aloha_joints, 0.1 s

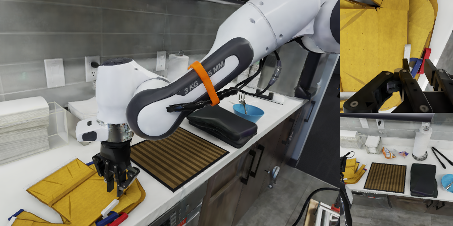R joints 7 26 25 -107 -14 131 -62, 552 313 85, 0 0 -100, -99 -17 0, 28. Camera 181 638 538, 52 -75 -41, -79 -60 11
[0.118, 0.461, 0.431, -1.869, -0.242, 2.284, -1.084, 0.32]

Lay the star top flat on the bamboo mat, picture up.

[0.135, 0.494, 0.423, -1.830, -0.251, 2.276, -1.051, 0.32]
